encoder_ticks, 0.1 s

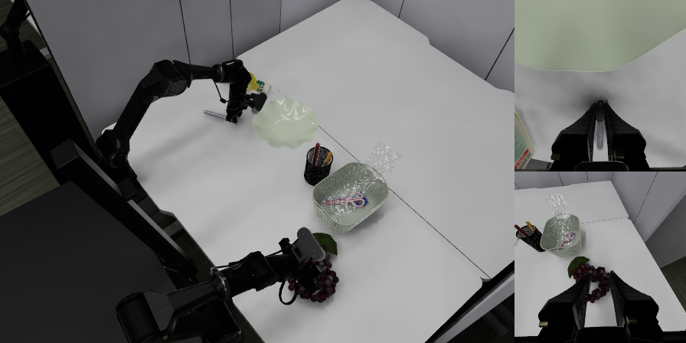R joints -3 53 -27 -2 22 2, 264 -329 219, 76 -6 -65, -10 -100 -2, 31. L joints -1 134 -100 5 64 51, 441 319 19, -7 7 -99, -81 -58 2, 13. Camera -105 -611 1259, 32 46 -83, 82 -57 0
2018,2650,1737,2028,2302,2071,31,2034,3576,907,2109,2775,2626,13

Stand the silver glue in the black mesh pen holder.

2018,2650,1737,2028,2302,2071,32,2020,3527,914,2105,2789,2611,0
